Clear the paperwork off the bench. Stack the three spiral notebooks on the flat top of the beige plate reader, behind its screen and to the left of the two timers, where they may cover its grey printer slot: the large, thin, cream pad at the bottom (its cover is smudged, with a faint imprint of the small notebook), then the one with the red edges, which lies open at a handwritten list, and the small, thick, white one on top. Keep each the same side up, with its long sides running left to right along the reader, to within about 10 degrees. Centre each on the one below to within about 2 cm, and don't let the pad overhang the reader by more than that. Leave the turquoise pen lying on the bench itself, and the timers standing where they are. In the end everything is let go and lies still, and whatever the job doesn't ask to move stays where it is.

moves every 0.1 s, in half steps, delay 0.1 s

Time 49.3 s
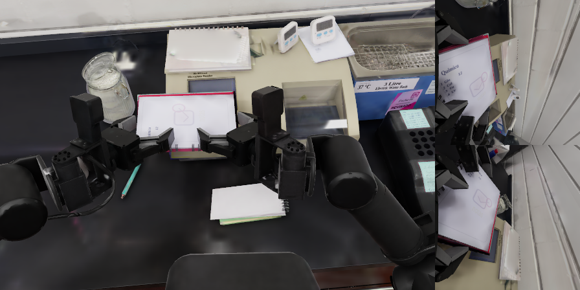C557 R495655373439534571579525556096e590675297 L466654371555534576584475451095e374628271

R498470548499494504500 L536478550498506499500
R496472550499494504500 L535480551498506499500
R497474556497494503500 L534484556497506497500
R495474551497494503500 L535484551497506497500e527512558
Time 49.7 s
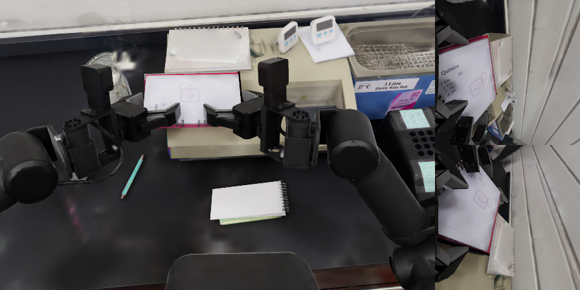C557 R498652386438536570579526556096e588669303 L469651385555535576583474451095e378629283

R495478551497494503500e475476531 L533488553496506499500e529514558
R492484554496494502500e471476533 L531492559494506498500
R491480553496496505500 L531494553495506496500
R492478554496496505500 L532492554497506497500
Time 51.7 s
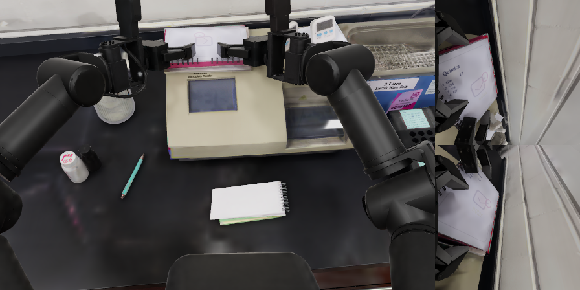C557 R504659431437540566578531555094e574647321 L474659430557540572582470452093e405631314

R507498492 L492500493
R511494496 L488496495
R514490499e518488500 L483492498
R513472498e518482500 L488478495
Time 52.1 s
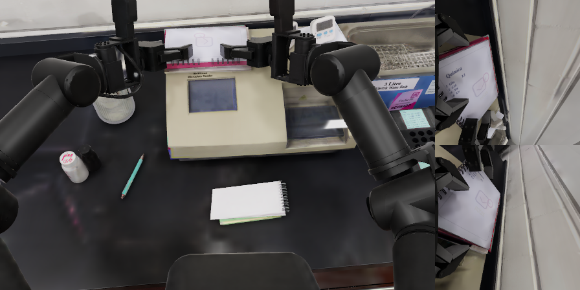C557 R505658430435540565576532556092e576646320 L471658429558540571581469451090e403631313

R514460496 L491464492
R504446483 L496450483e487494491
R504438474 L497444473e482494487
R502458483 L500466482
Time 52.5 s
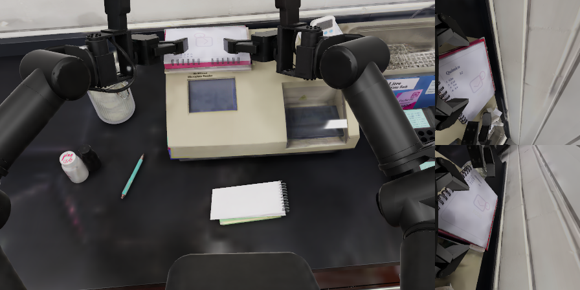C557 R507651427436541565577532556092e579644320 L470649425558540571581469451090e401629312

R501480496 L501490493
R500496500
R500496500
R500496500
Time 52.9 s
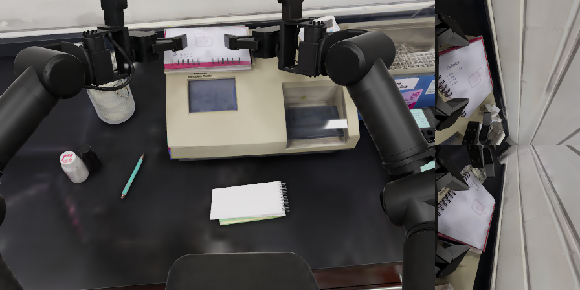C557 R507648426436540565577531556092e581644320 L470648424558540571581469451090e399629310

R500496500
R500496500
R500496500
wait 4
R501498480 L506500481
R504498461 L514500462
R509502444500500500507 L522498445500500500507
R510504434497498500500 L527498433
R509502431 L528496431498500499500
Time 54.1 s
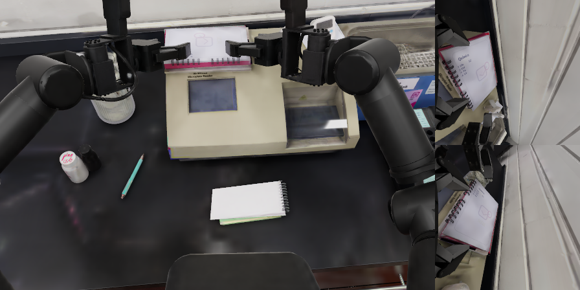C557 R508647416436541565576532556090e586649316 L474647414557541571582469452088e395630306

R512500434500498500507 L528496431498500499508
R512502431 L526496430
R512502431e519542469 L526498430
R507504456e507530480 L518498455e489516485
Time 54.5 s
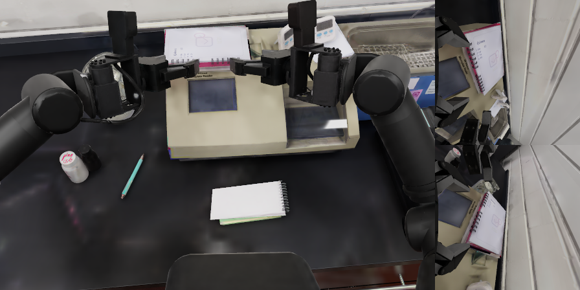C557 R511646402435541564576531557088e592655311 L479647400557541571582468452087e390632301

R507506456499498502507 L520502456500500500507e492518488
R509510441 L523504443
R515512434 L529506430498500499500
R515518434497498500500 L527512433
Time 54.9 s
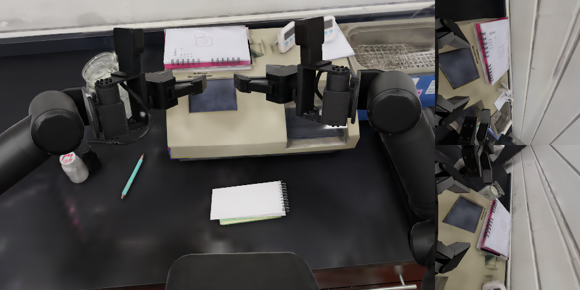C557 R512647391435541564575532557085e596660305 L483647390556541572583468453085e387634297

R518524436 L527518433
R517526441 L527522436497500500500
R517532444499498502506 L527530439497500500506
R520538443 L527536439
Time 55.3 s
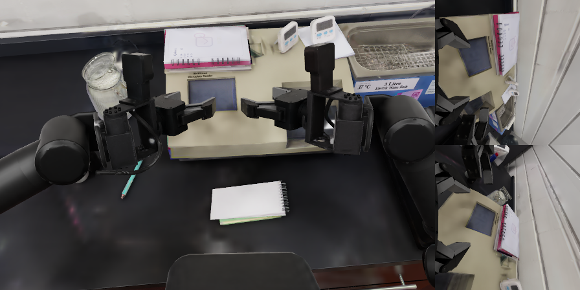C557 R516651378433541562575533558085e602666296 L488651377556541572583468454084e385637294

R522542445497498500500e522532445 L526540440497500500500e498532487
R522546447497498500506e519530442 L526544443497498500507e501536490
R522550450 L526546446
R524554452497498500500 L527552444
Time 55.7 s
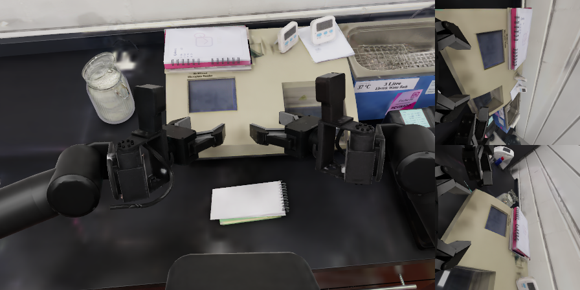C557 R520660368433541562574533559080e607671285 L492659366555542573584468455079e384642291

R515536468 L517536465
R514538472498500499508 L516538466496500499507
R516548463 L516546461
R518560452497498500500 L522560447
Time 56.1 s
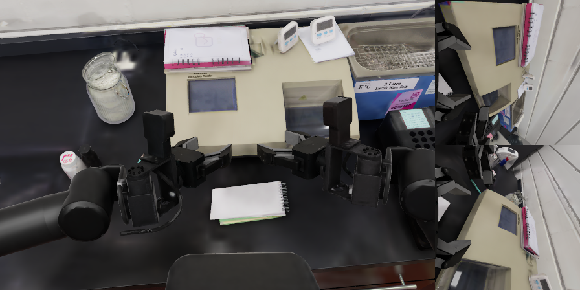C557 R523668361432541561573533559078e610674274 L495667358554542573584468456077e385646290

R511538469 L512538468
R508542475 L507542471
R511554472 L504552469500498500500
R512568462496498499500 L504570459
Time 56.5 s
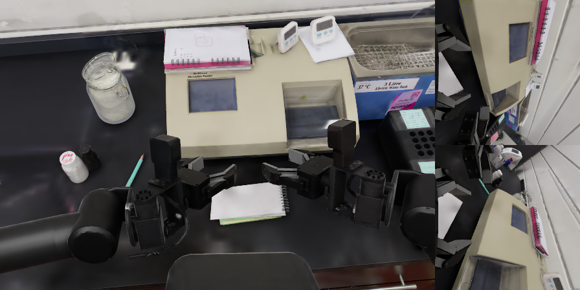C557 R526677355432541560573533560078e612676262 L497676352554542573584468457077e385651287

R510566467 L500566463
R507558474e495512448 L497560470e498530469
R503550479e493512457 L494552479e498526472
R500538482 L495542485
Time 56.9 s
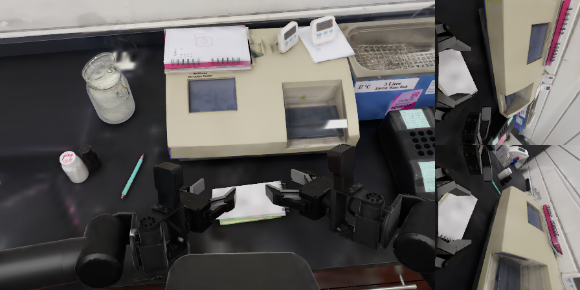C557 R528688350432543559573533560078e612677252 L496687346554543572584468457077e385656282

R500532484 L495532488
R499522489 L498520490
R498518490 L498516493498498499500
R498518493 L500516494
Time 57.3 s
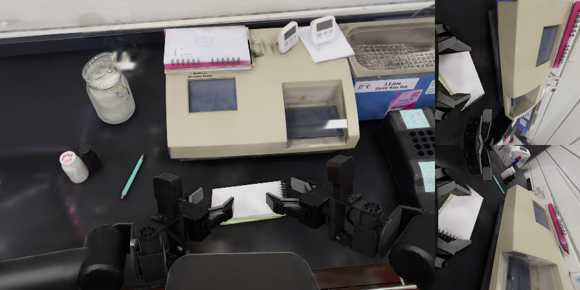C557 R528692349432543560573533560078e612677248 L495691345554543573584467457077e384658279

R499520492 L498520493
R499518492 L500516494
R499518492499498502500 L500514494
R499518492 L500514494
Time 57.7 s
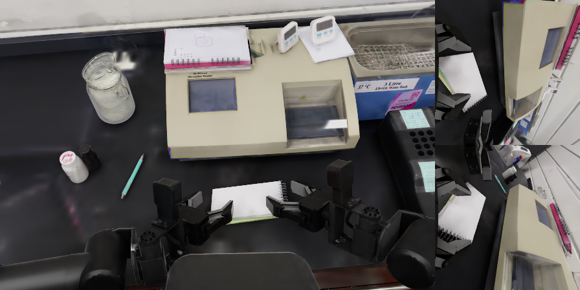C557 R528694348431542559573533560078e612677246 L495695344553543573584467458077e384659278

R501518493 L500512494
R500512494 L500508497
R498506496
R497504497
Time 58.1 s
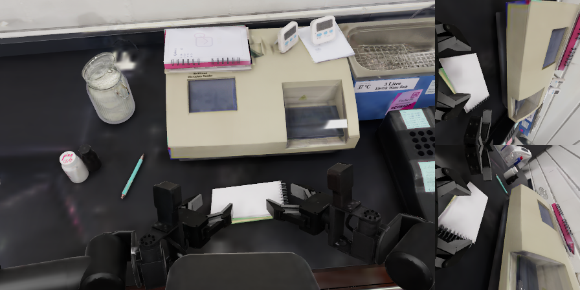C557 R528696347431542559572533560078e612677245 L495696343553543573584467458077e384660278

R498504499
hold
hold
hold
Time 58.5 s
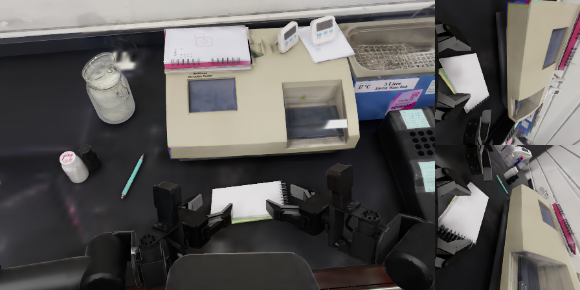C557 R528696347431542559572534560078e612677245 L495696343553543573584467458077e385660278

hold
R501514498 L506516500
R503526497 L508530499
R500532494 L513534498
R495530496 L511528499
R493528496 L511526499
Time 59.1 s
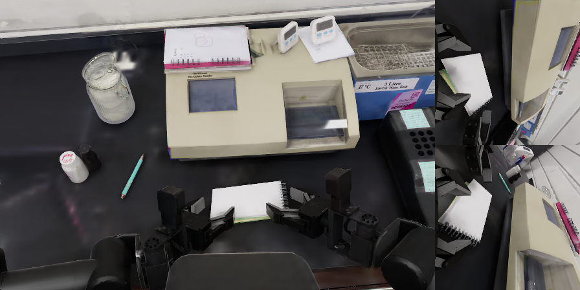C557 R528702347431542559572533561078e611678243 L497702343553543573584467458077e387663278

R490526496 L508526499
R490520496 L510520498
R489514498 L511514499
R483508498 L517508502
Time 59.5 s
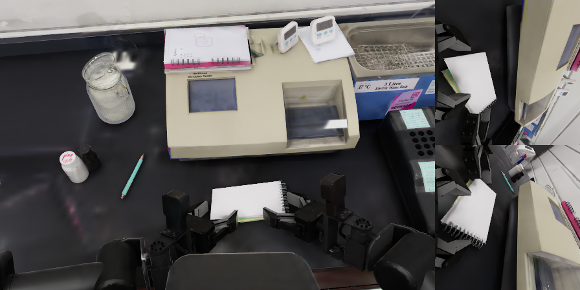C557 R527706346431543559572534560078e610679243 L498706343554543573584467458077e389666279

R477502499 L521502503
R482498500 L520500501
R484496497 L516498500
R482492493 L514494499
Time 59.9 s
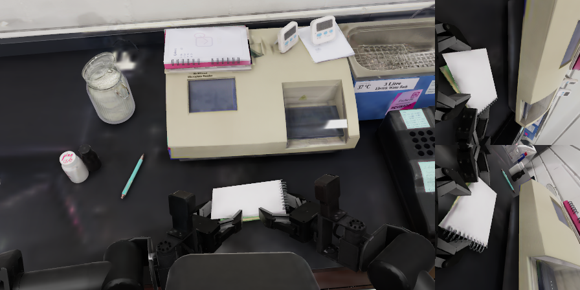C557 R525707347433543560574532559079e609680244 L501707344552543573585467459078e391668280

R481488491 L514488496
R482480490 L513480498
R482472490 L513472498
R484462491 L513460498503506497500
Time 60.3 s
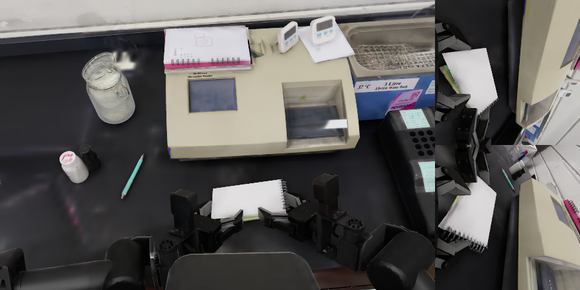C557 R525705347433544560574532559080e608680244 L501706344552545573586468459079e391667281

R484456491 L513452498503506497500
R485458493e493506505 L513454498503504497500e499498502
R485464493e492508503 L514458496e500502500
R484476491 L512474495
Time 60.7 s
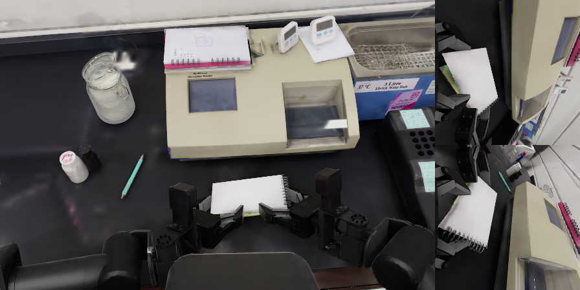C557 R525700347433544560574532559080e608681245 L501700344552545573585468458079e390666281

R484484491 L512484495501502496500
R482490490 L512490495
R482490490 L512488495
R485490490 L512488495
R485490490 L512488495
R485490490 L512488495
R485490490 L512488495
R485490490 L512488495
R484490488 L512490495
R484490488 L512490495
R485490490 L512490495
R485492490 L512490495
R475478492 L504478498501504496500
R467466495502498504500 L496464502503506497500
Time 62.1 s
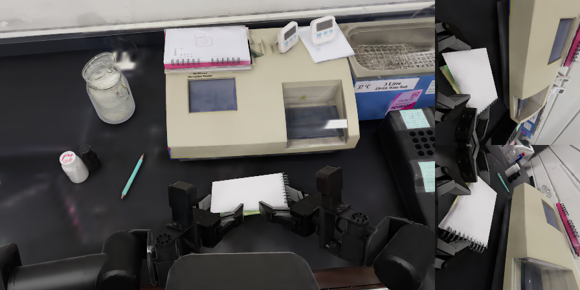C557 R524698347433544560574532559080e607682247 L500699344552545573585468459079e389664280

R455444503 L482442511505506497500
R444432504503498505500 L471428515505506497500
R437418509506498505500 L466416518507506498500
R435414507506498505500 L463412518507506498500
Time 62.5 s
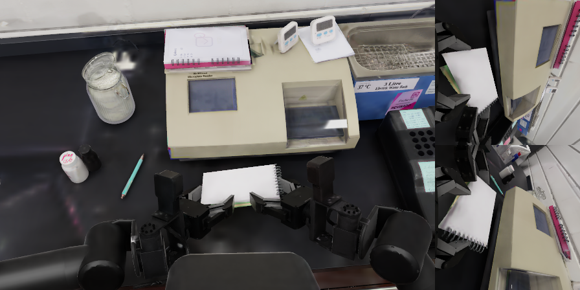C557 R517688350435543563576531557080e602685256 L493688347554544572584468456079e383656279

R435412510506498505500 L463410521507506498500
R437414511505498507500 L465412522507506498500
R442416521503496505500e435508592 L469412529507506498500
R447418528502496504500e439496598 L474412536506506500500
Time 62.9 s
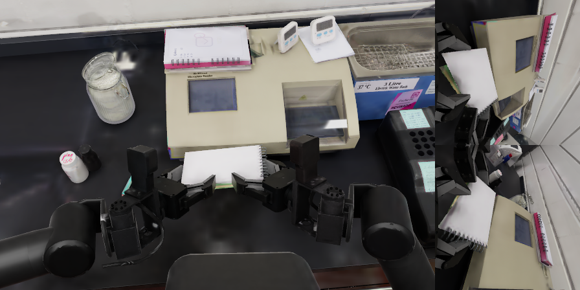C557 R508673354436541565577531556080e592688272 L484673352555543572583469454079e377644276

R456414541 L484410549504506498500
R464418548499496504500 L491412559503506497500
R471420557497498503500 L498412567501506496500
R473422564 L501414572500506497500
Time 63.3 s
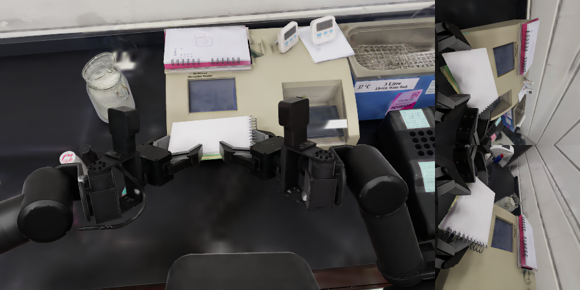C557 R503658366437542566578533554080e584682291 L479659364557544570582468453079e378638279

R475430568496496502500 L502420576500506497500e531510562
R476438570e490428579 L504428578500506497500e536510566
R478452565496496502500e494436561 L506444572498504496500
R482464561 L510456565498504496500
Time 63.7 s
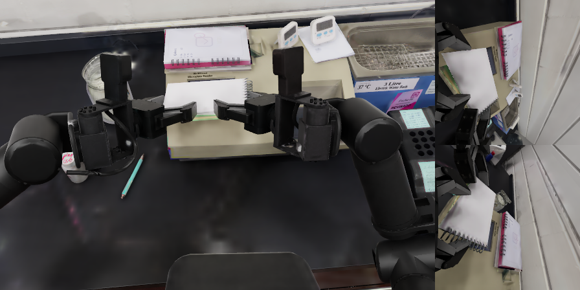C557 R501647382437543565578535552080e581670305 L477647381557545568582468453079e383638290

R482474548497496500500 L511466552498504496500
R482478548 L511476555497504497500
R481482558496496502500 L510480562
R482486554 L512482556497504497500
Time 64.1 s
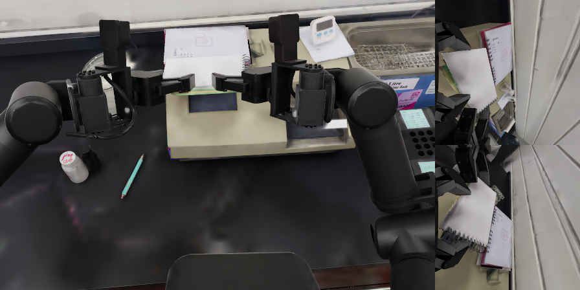C557 R501644395438545564578536551080e580660313 L476644394558547567582466453079e389637299

R482486554496496502500e495448527 L511484557497504497500
R483490559e496442529 L513486564497504497500
R487490558497498500500 L515486558497504497500
R487492558 L515490558497504497500e551490545
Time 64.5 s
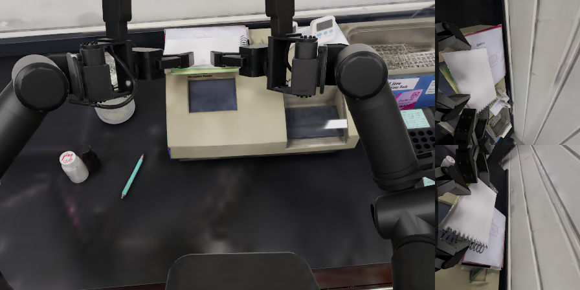C557 R500643408438547563578537550080e577650318 L476643407558548566581465454079e397635308

R482492561496496502500 L512492566e556488546
R484492549 L513490552497504497500
R483498547 L513494549
R482506554 L512502556
